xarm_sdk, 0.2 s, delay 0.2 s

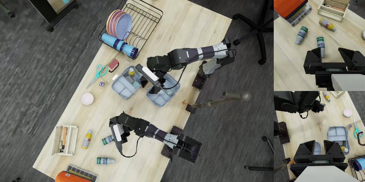R 285 58 252, 19 66 -73, 96 -29 0, 36. L 360 358 105, 54 56 -63, 70 -71 -2, 74. Camera 239 257 1244, 9 -16 -98, -90 -45 -1
right.set_servo_cartesian([284.8, 58.4, 252.5, -179.7, -43.2, 73.0])
right.set_gripper_position(327)
left.set_servo_cartesian([360.0, 358.0, 105.3, -178.2, -51.0, 43.4])
left.set_gripper_position(676)

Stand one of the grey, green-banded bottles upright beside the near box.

right.set_servo_cartesian([275.5, 56.4, 261.1, -179.6, -44.2, 74.5])
right.set_gripper_position(319)
left.set_servo_cartesian([341.5, 384.4, 86.9, -179.1, -49.2, 49.9])
left.set_gripper_position(679)
